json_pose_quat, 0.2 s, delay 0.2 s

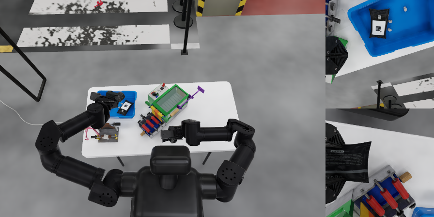R 368 -25 125, 21 27 -94, 96 14 26, 56. L 571 296 304, 58 -22 -79, 74 -28 62, 0. Camera -93 15 1377, 47 1 -88, 1 -100 -1
{"right": {"position": [0.368, -0.025, 0.125], "rotation": [0.006, -0.631, -0.755, -0.174], "gripper": 0.056}, "left": {"position": [0.571, 0.296, 0.304], "rotation": [0.268, 0.777, 0.538, 0.186], "gripper": 0.000}}

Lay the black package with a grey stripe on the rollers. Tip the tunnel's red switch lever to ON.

{"right": {"position": [0.364, 0.093, 0.133], "rotation": [-0.007, -0.472, -0.864, -0.174], "gripper": 0.030}, "left": {"position": [0.567, 0.303, 0.305], "rotation": [0.268, 0.777, 0.538, 0.185]}}
